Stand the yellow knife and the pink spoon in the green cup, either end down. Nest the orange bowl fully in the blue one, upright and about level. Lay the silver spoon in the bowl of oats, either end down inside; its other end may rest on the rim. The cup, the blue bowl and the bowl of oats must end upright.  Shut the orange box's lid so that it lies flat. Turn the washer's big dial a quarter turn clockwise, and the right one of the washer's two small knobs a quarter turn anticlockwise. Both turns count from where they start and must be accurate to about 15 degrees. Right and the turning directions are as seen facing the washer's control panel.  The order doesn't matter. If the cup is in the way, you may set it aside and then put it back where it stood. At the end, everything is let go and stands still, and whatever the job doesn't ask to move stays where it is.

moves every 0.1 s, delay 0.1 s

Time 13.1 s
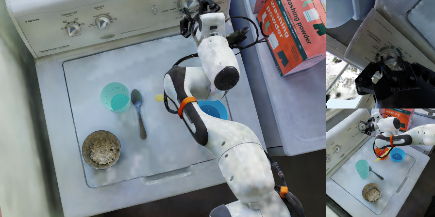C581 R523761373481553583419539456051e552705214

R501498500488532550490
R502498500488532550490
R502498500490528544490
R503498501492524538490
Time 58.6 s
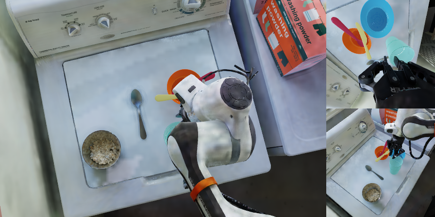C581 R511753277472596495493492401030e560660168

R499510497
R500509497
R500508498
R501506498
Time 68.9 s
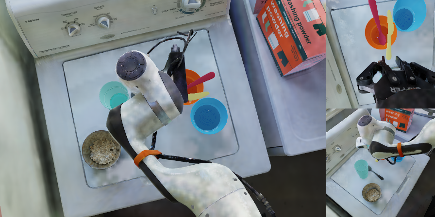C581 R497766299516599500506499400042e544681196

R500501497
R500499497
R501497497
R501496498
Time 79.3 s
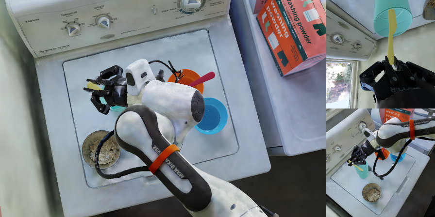C581 R448737300418552526469497405022e555671187

R507514498503501504490
R504511500502501503490
R501508501502500503490
R500506502502500503490
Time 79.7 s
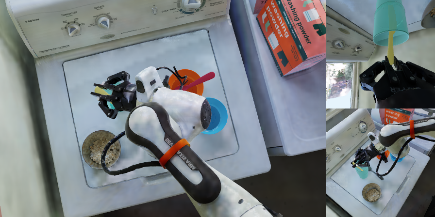C581 R451742298417549527468498405022e557670187

R500505503502500503490
R500505504501500503490
R499504504
R498503505
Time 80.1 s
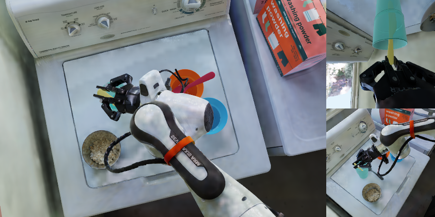C581 R453745298416547527468498405022e558670187

R496500505
R496498505
R495497505
R495496505
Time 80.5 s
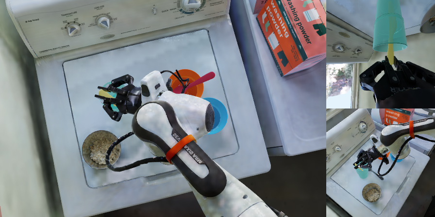C581 R453746298416547527469498405022e558671188

R495496505501500502519
R496497505501500502519
R496497505501501502519
R497497506501501502512
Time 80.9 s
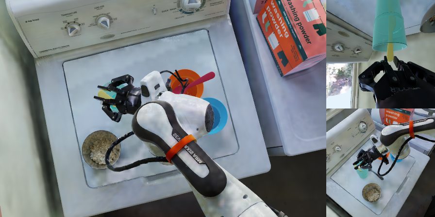C581 R452746298416546527469499405037e558671188

R497497505
R498497504
R499498503
R499499502
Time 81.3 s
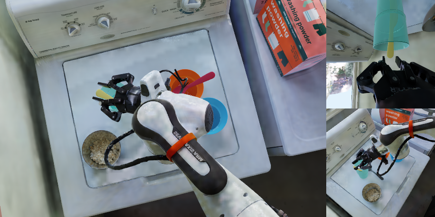C581 R452745299415545528468499405041e558671189

hold
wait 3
R508493497
R516485494
R529479496500497497500
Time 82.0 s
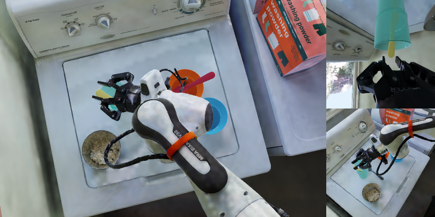C581 R452744300415544529467499405041e559671188

R540475495500494495500
R548476494499492492500
R540485491497493492500
R541490491497492491500
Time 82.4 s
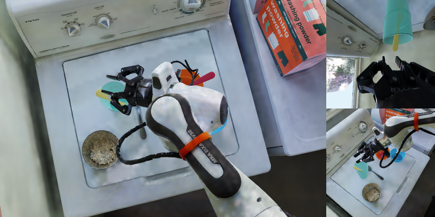C581 R463736303415545527471503404041e561669185

R541493491497491489500
R546493494496489488500
R538493495496491490500
R540493498496491490500
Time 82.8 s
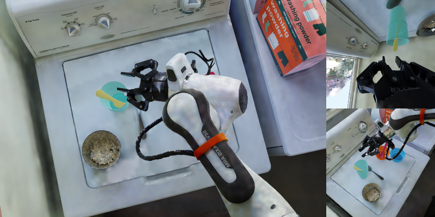C581 R473733304417552521479505402041e563667183

R543494499496491489500
R548494500496489488500
R539496499496492490500
R540500501496491490500
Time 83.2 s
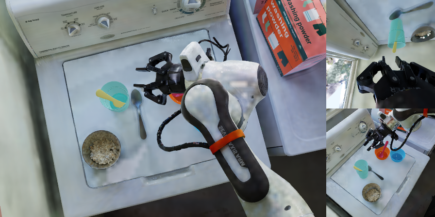C581 R485730306420558514488508401041e566668184

R542507502496490489500
R547510504496489487500
R539510503495492490500
R540513505495491489500
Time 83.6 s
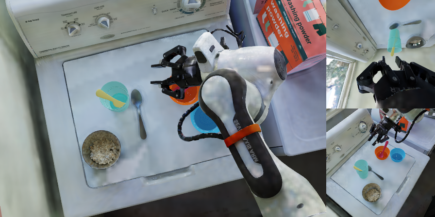C581 R496730308424565508497509400041e568669186

R542518504495490488500
R547521506496489487500
R538518504496492490500
R539522505497491490500
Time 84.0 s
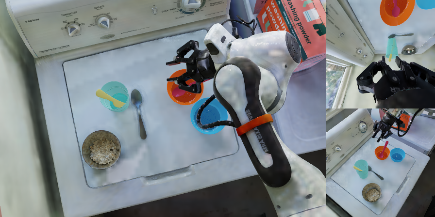C581 R506734310429571502505508401041e571673191

R540526504497490488500
R545530504497488487500
R537524503497491489500
R537526504497491489500
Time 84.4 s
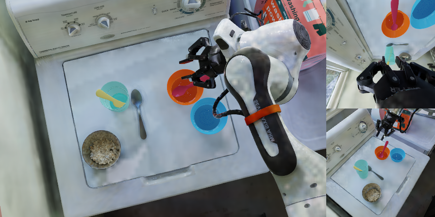C581 R516740313435576497515508401041e573678196

R539529504497490488500
R543533504497489487500
R535527503497492489500
R536529504497492488500
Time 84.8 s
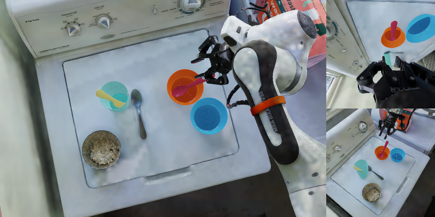C581 R525747315441580492523508403041e574683201

R537529503497491488500
R538529502497491487500
R535527502497492488500
R530526501497493489500
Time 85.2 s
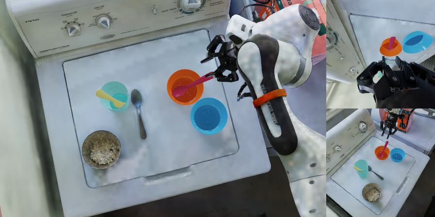C581 R533753317447584489531506405041e575688205

R525524499497495490500
R521521497496496491500
R518519495496496491500
R517516495496496492500
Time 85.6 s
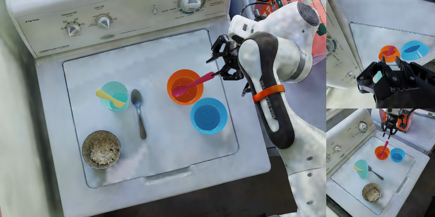C581 R537759318451586487535506406041e575692208

R517515495497497492500
R514514494497498493500
R512514492496499493500
R510514492497499493500
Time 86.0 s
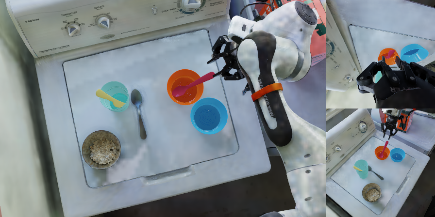C581 R538761319452586486537505407041e575694209

R510512492497499493500
R510510492497499493500
R511509493497500493500
R512508493497500493500
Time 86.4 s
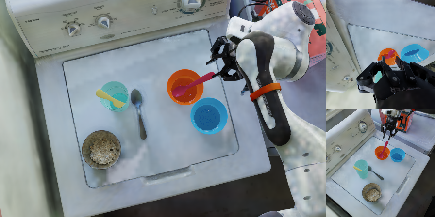C581 R537762319452586485537505407041e575694210

R513508493497500493500
R513508493497500493500
R510506493497500494500
R506503493497500496500
